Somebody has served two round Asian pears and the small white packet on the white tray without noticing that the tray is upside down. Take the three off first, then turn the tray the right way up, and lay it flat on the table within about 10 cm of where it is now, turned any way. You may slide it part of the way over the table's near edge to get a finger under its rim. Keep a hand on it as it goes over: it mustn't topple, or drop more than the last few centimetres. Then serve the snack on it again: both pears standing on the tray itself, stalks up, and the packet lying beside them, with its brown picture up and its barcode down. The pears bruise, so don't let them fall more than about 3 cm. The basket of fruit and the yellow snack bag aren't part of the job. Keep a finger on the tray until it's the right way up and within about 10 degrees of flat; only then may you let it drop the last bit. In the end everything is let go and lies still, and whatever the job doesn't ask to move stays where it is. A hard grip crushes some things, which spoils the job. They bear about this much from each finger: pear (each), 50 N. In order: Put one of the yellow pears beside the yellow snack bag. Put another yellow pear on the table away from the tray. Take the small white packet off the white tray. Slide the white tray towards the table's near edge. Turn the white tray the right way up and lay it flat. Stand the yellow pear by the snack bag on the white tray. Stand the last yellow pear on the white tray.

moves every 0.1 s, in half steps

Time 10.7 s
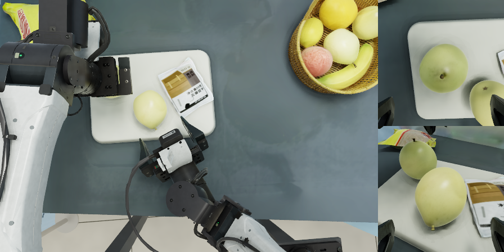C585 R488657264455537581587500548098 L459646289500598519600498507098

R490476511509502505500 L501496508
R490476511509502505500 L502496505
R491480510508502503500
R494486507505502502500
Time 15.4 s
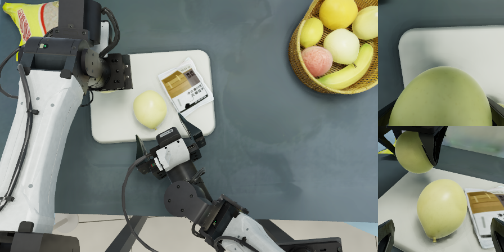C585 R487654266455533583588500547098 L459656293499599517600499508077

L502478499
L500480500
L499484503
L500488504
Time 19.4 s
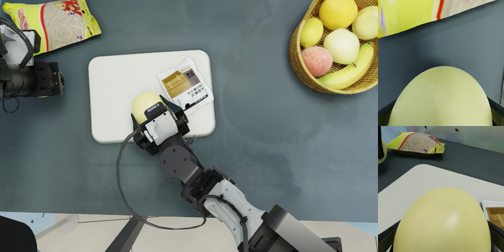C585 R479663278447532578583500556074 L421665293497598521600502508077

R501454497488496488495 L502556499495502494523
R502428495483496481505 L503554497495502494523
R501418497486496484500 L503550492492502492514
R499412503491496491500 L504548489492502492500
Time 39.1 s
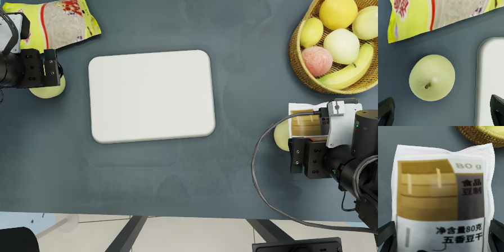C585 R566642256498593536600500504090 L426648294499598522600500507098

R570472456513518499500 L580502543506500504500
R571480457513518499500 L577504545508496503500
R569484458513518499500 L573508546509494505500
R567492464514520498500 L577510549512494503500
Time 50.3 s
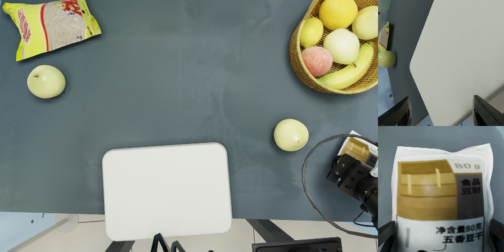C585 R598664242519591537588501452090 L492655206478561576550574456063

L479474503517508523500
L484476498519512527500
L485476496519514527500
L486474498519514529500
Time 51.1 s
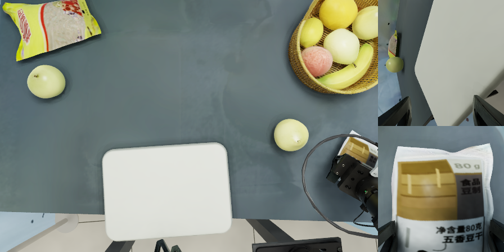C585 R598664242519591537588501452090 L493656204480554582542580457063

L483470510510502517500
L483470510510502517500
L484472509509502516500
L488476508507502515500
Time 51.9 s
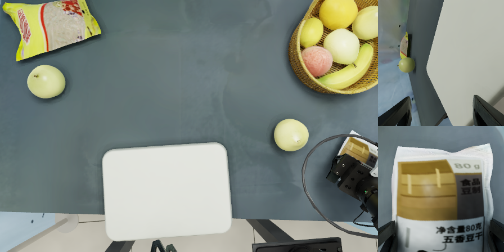C585 R598664242519591537588501452090 L491652205477548584534585461063

hold
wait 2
L503506497501502502500
L506510493502504504500
L509520485507510510500
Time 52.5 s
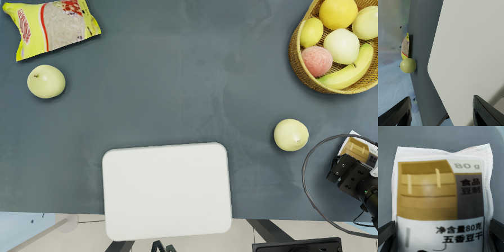C585 R598664242519591537588501452090 L491653204477547585532586461063

L513530479510516513500
L515536476513518514500
L517540475513520514500
L517542475512520512500
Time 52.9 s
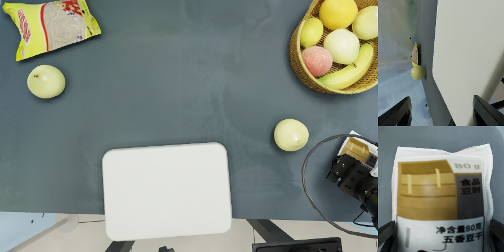C585 R598664242519591537588501452090 L493657201482537591515593465063

L519546474511520510500
L520550476510518509500
L518554477508516508500
L512564488506512504500
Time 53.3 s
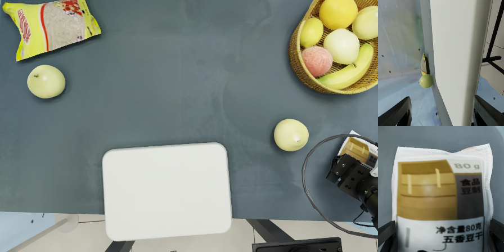C585 R598664242519591537588501452090 L495663197490528595501596472063

L508572499502508499500
L503568521
L499560538497500493500
L496544554495500494500
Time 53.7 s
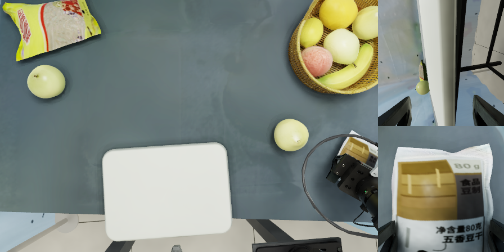C585 R598664242519591537588501452090 L497671199493527596501596473063

L488534567
L490526557
L496518541
L503512521496504495500
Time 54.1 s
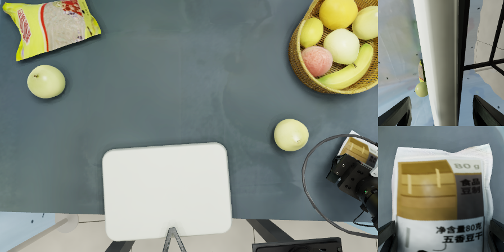C585 R598664242519591537588501452090 L495674207491526596499597474063

L505510511495502494500
L501506506495500494500
L496504506495500494500
L494504507495498494460
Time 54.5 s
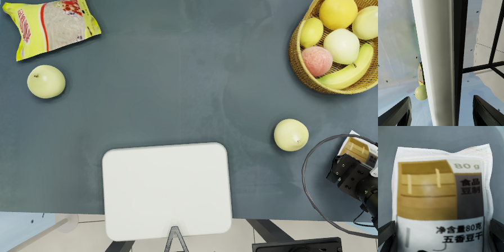C585 R598664242519591537588501452090 L496674207494527596499596473054

L494504507497498493460
L495504504498498495460
L495502502499498498476
L496502500498498501479
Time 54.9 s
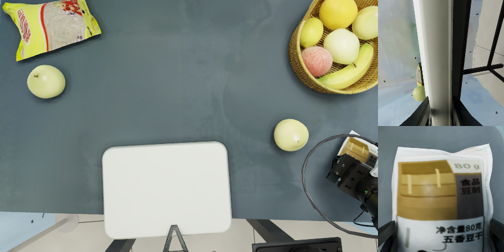C585 R598664242519591537588501452090 L496674208494527596501596473022

L496504500498496501479
L497504499498498501479
L496494502496498500490
L496486502494498501490
L496462506487498501490
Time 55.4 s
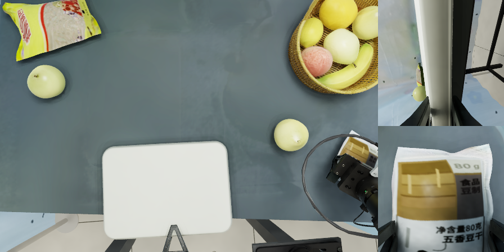C585 R598664242519591537588501452090 L496672208495529596502596471022

L495444509485498500490
L494424516484496498490
L489416520486496498490
L483408530490494491482
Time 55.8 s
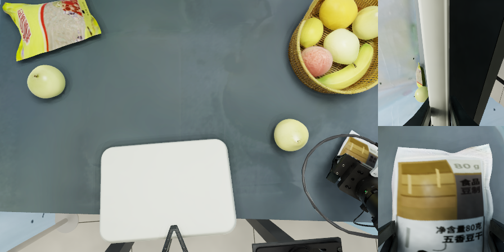C585 R598664242519591537588501452090 L496660211495536593506593464018

L477400537494492487483
L473396543499490483484
L472390545502492486485
L475382553510494487485
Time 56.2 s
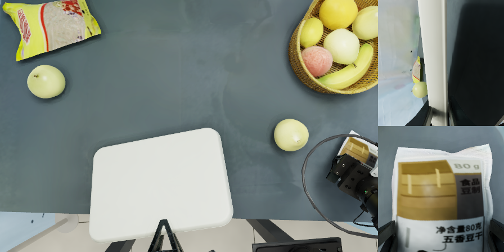C585 R598664242519591537588501452090 L491646218494543590524588460016

L482372558516498486485
L484372568524496480490
L490372577531496475490
L498372580536494468490
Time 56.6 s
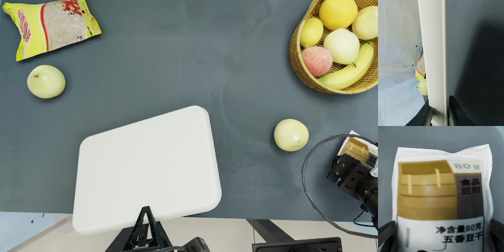C585 R598664242519591537588501452090 L485632227494543590538584462016

L502372582539494465490
L508392567536494473490
L514414551530496478490
L525438531522494457490
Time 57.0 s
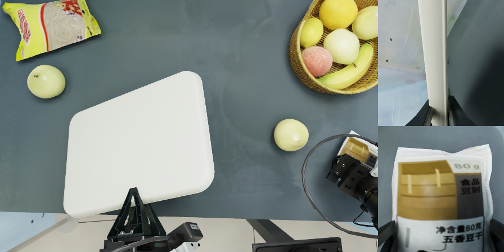C585 R598664242519591537588501452090 L482620237494533594547584474016

L524454520518488433490
L518462512516474394490
L516464511518464363490
L515466509519456341490
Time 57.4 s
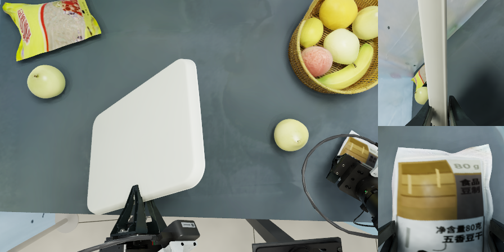C585 R598664242519591537588501452090 L483619237496532595576562482016

L515466509519452327490
L512466508519448321490
L512468508518448319490
L512468508518448319490
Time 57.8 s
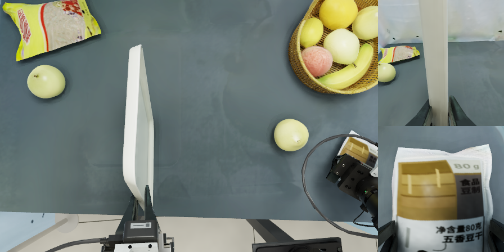C585 R598664242519591537588501452090 L483619238496532595600495506016

L512468508519448321490
L512466508518454339490
L512468508517460357490
L512468508515472397490
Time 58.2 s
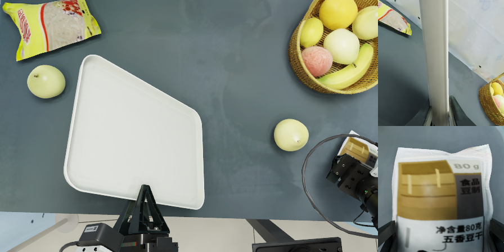C585 R598664242519591537588501452090 L483619238496531595573436524016

L512468508515480430490
L510468509513488455490
L510468509511492466490
L510468507512494473490
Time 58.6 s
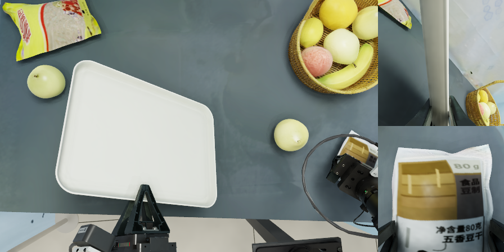C585 R598664242519591537588501452090 L483619238497531595562426526016

L510468507511494475490
L510470507510494478490
L507474506510496483490
L504476505509496490490
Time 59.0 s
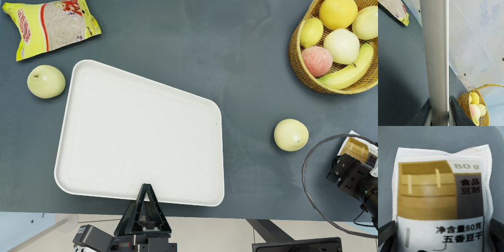C585 R598664242519591537588501452090 L484617238498529596555420525016

L502480504506496495490
L501486502
L500490500
L501492502
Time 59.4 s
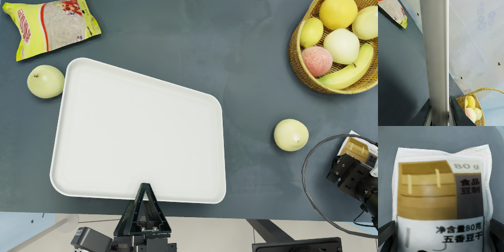C585 R598664242519591537588501452090 L483616239496527596553419524016

L501494502
hold
hold
hold
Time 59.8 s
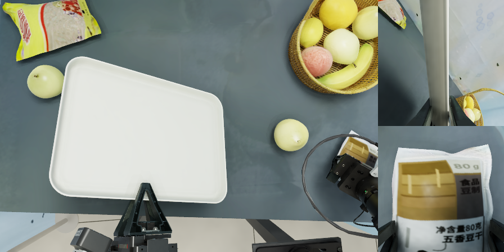C585 R598664242519591537588501452090 L484615239496526596552418524016

hold
L499514507498500496490
L498526514499498492490
L495550528499498483490
L496580539497498477490
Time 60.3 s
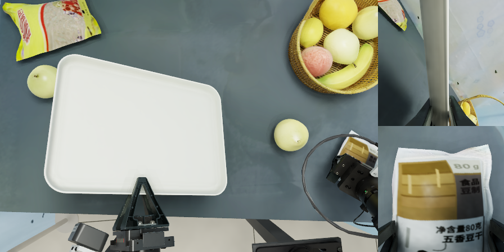C585 R598664242519591537588501452090 L482617242492525596546415526016

L500586535494502481490
L510580537495506474490
L517576543499508468490
L514580542499506468490
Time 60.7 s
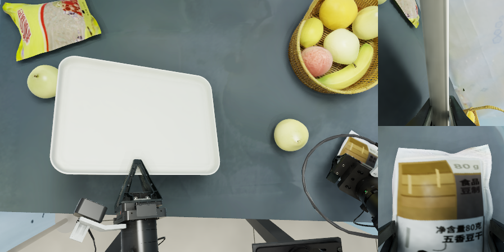C585 R598664242519591537588501452090 L478629248489528595537412530016

L515582544500506465490
L518576545501506458490
L517568543505506456490
L515566544506506454490
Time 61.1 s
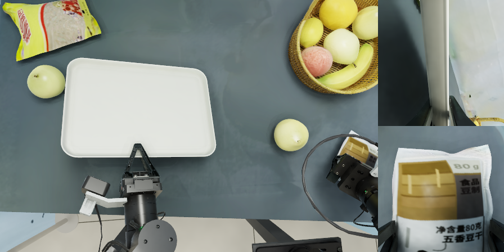C585 R598664242519591537588501452090 L477643255488533594526410535016

L518564545507506453490
L516556541508506455490
L516558537506506456490
L517558534505508456490
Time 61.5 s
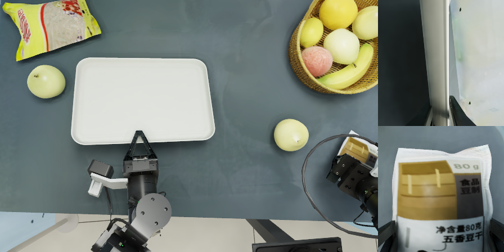C585 R598664242519591537588501452090 L476654262488535593510407536016

L515544519504510465490
L517548503496512476490
L516556491487514486490
L514566487480512489490
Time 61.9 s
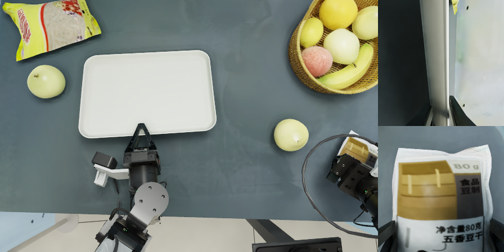C585 R598664242519591537588501452090 L477659266491535593499406535016

L510574483473512493490
L510578478468514497490
L507584477463514497490
L510586474462514497490
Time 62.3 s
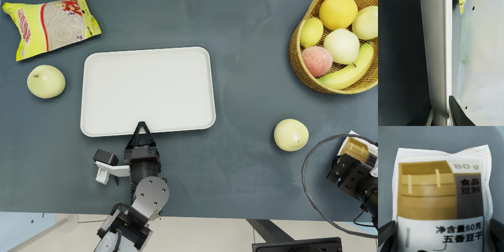C585 R598664242519591537588501452090 L476662267490538592497407537015

L510584469462514497490
L509574467465514496514
L509566467468514497513
L509556467472514497512
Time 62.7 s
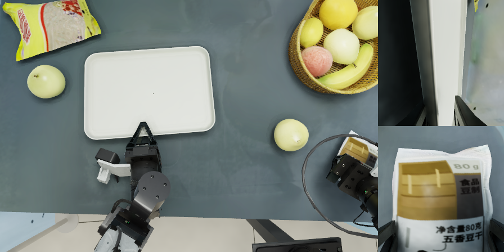C585 R598664242519591537588501452090 L477667266492545589497410544027

L507540473478512499500
R490486502 L508530468481512497500
R481472502 L509524461484512498500
R464450503498496501500 L510516454486512498500
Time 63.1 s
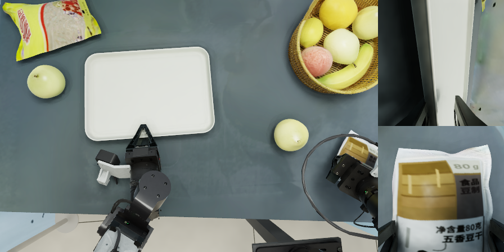C585 R596662243519591537588501453090 L477668265492547588497412547028

R452434501 L508518444487512499500
R447432495495498502500 L504526435486512502500
R440444488491500504500 L497522429484512509500
R434454484489502505500 L493512431483512516500
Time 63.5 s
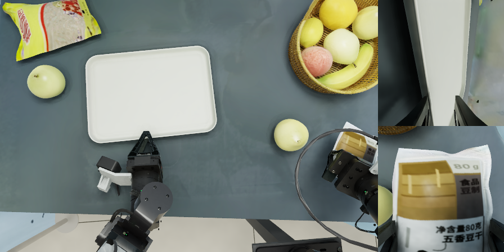C585 R587650246516590541591503459090 L479664260496546589498411546028

R429460483486502504500 L492502433484512518500
R430464485488504503500 L482502440478514525540
R431466487489506500500 L474508446473514534540
R430472490489508500500 L472504456469516538540
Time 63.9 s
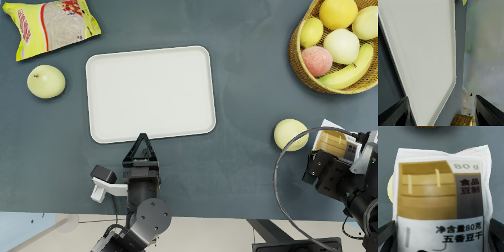C585 R573643247510591540593505465090 L478655256497545589503411545072

R458486488488510499500 L480516465471516533532
R462490493489512496500 L471522478467514530522
R455490498491510495500 L459534487461514531507
R434484505493504494500 L453526497458516528500
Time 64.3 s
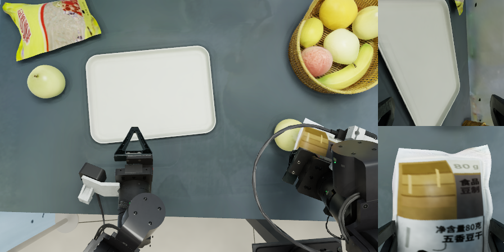C585 R562640247509592537594505466090 L473651258490550586513415551098

R453490503496506495500 L476524491462520519500
R459494505495508494500 L479526492461522515500
R453496508495508494500 L476532495456522515500
R439494516494504492500 L462526504455520516500
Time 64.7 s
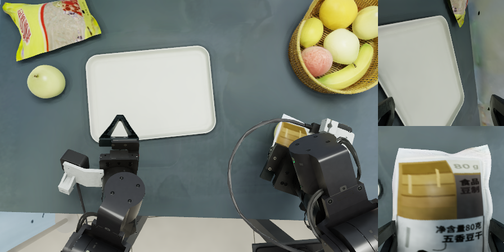C585 R551638249507593536595505469090 L466647262486557581518421558098

R430496520497502493500 L466532507450522516500
R434500523499504492500 L469540503447524515500
R434504523499504492500 L470544500445524514500
R433506526500502491500 L471544498447522513500
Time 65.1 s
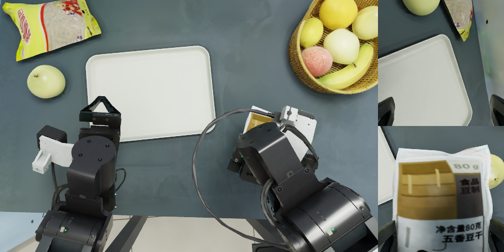C585 R537637254506594535596505472090 L457644270482566573525432569098

R432508530500502491500 L472542497448522510500
R431512533502500490500 L472544495449520509500
R456510524502502490500 L485546485456518504500
R455514527503502492500 L485546485455518503500
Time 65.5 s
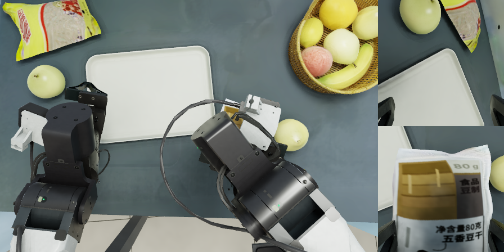C585 R526639257506594534597503475090 L450643275478574564531444577098

R447514533506502493500 L482546488453518503500
R428518541506498493500 L471542498451516504500
R448518530506500493500 L484542488459514501500
R449520534506500493500 L484544483458514499500
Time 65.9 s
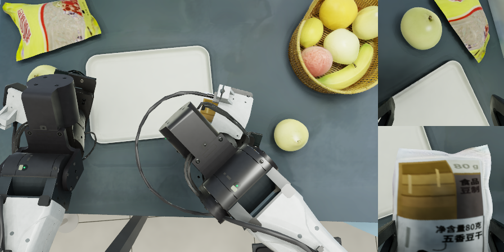C585 R516641262506594534597503477090 L443643280474579555535454582098

R446520537506500493500 L480546485456514500500
R430524544506498493500 L470546496452512501500
R448524532506498493500 L483546486458512499500
R450528531506498493500 L483548481456512500500
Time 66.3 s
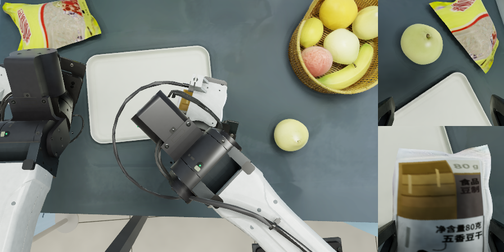C585 R507644267505594535598503480090 L438643285471583547538465586098

R447530534508498492500 L476548480454510501500
R430536544508498492500 L464546492453508503500
R448534532506498493500 L474548481457508502500
R452540530506498493500 L476548476457508502500
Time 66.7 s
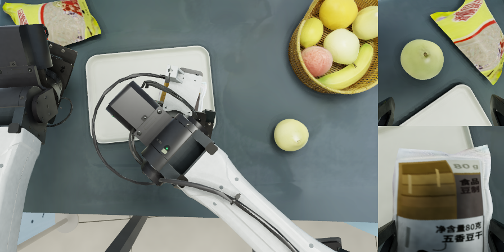C585 R497648272504593536598503482090 L432644290468586539540475588098

R453542532508498492500 L473548475453508503500
R435550542508496492500 L463546486452506506500
R449546529506498493500 L472548475458504504500
R458550523505498491500 L484548463461504500500
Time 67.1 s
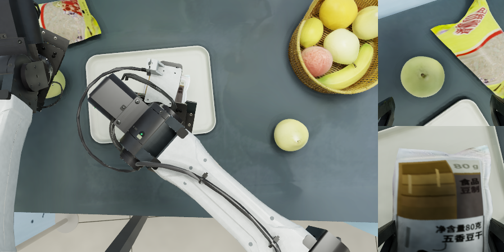C585 R489653277503593537599503484090 L426645295463588531542486590098

R470548520506498493500 L492544458463506497500
R467548524508498492500 L494540463467504495500
R470550520508498492500 L495542465469504494500
R472544517506498493500 L496544462469504494500
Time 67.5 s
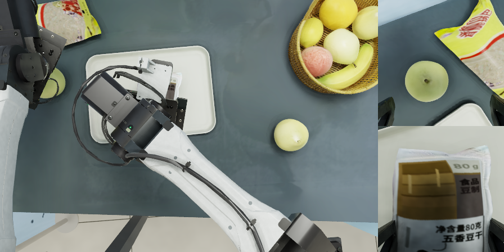C585 R484659279503593538599503485090 L424645296462588528543490590098

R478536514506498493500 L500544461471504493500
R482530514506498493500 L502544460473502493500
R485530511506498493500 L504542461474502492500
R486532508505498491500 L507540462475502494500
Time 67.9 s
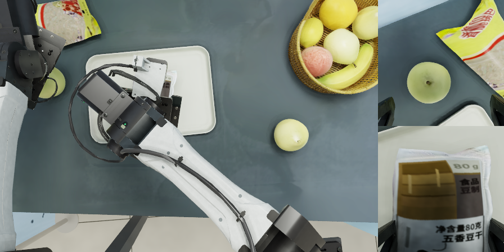C585 R482661281502592538599504485090 L423645296461588526543492590098

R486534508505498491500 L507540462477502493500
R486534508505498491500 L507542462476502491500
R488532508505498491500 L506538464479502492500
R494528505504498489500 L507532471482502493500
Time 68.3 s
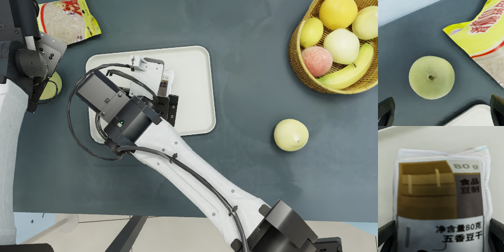C585 R480663282502592539599504486090 L423648293461590521543498590098

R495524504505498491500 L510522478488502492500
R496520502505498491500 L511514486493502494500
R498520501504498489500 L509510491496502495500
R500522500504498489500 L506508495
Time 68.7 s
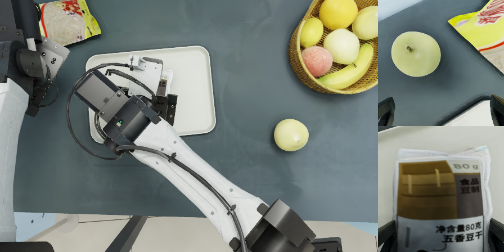C585 R480663282501592539599504486090 L424650291464592517543500590098

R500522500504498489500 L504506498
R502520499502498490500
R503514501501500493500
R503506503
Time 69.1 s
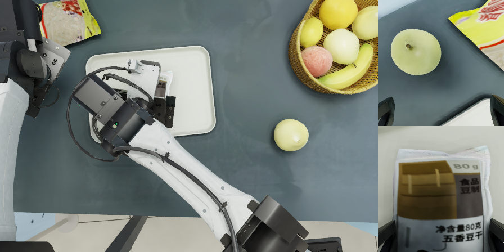C585 R480666282505591540599500487090 L424650291464592517544501590098

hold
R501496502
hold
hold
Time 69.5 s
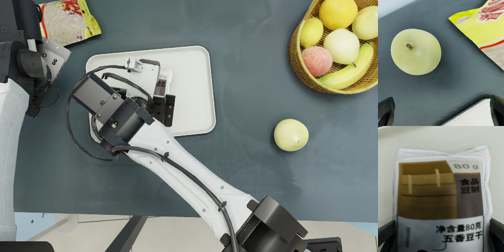C585 R479665283505591541599501487090 L424650291464592517544501590098

R503502497
R503502497
R503502497
hold
R501506497
R502510499
R502522499
R501534497
R503544497
R503552497
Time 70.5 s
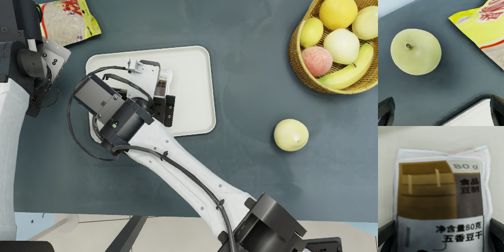C585 R479668283505591541599500487090 L424651291464592516544501590098

R503548497
R501538497
R500524500
R500518500
